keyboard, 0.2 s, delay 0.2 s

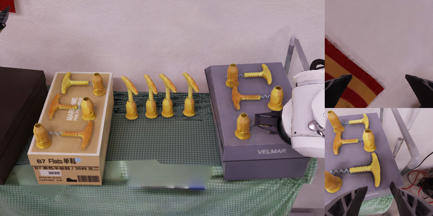R 235 552 498, 16 77 61, 98 -5 -19, 40. L -324 344 653, 26 16 95, 66 69 -30, 88. Camera 728, -1 70 72, 100 2 0

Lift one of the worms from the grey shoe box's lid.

R> d1 f5 w4 x1
